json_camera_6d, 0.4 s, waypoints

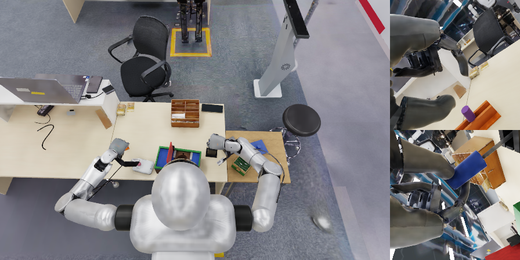R 107 79 1392, -7 -31 95, -100 1 -7, 18, tips 38 138 84, 42 166 117, 15 109 55, -1 115 59, -24 114 57. L -424 116 1346, -26 12 96, -47 85 -24, 36, tips 42 -118 95, 44 -152 129, 17 -105 64, 1 -110 63, -23 -110 63. Camera 1402, 0 -48 -88
{"right": {"position": [0.107, 0.079, 1.392], "rotation": [-0.009, 0.950, 0.313, -0.997, 0.014, -0.072], "gripper": 0.018, "thumb": [0.038, 0.138, 0.084], "index": [0.042, 0.166, 0.117], "middle": [0.015, 0.109, 0.055], "ring": [-0.001, 0.115, 0.059], "little": [-0.024, 0.114, 0.057]}, "left": {"position": [-0.424, 0.116, 1.346], "rotation": [0.841, 0.515, 0.166, -0.473, 0.849, -0.236], "gripper": 0.036, "thumb": [0.042, -0.118, 0.095], "index": [0.044, -0.152, 0.129], "middle": [0.017, -0.105, 0.064], "ring": [0.001, -0.110, 0.063], "little": [-0.023, -0.110, 0.063]}}

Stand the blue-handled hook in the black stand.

{"right": {"position": [0.106, 0.084, 1.399], "rotation": [-0.009, 0.951, 0.310, -0.997, 0.013, -0.071], "gripper": 0.000, "thumb": [0.039, 0.137, 0.085], "index": [0.042, 0.165, 0.117], "middle": [0.015, 0.109, 0.055], "ring": [-0.001, 0.115, 0.059], "little": [-0.024, 0.114, 0.057]}, "left": {"position": [-0.425, 0.116, 1.346], "rotation": [0.841, 0.514, 0.167, -0.472, 0.849, -0.237], "gripper": 0.040, "thumb": [0.042, -0.118, 0.095], "index": [0.044, -0.151, 0.129], "middle": [0.017, -0.105, 0.064], "ring": [0.001, -0.110, 0.063], "little": [-0.023, -0.110, 0.063]}}
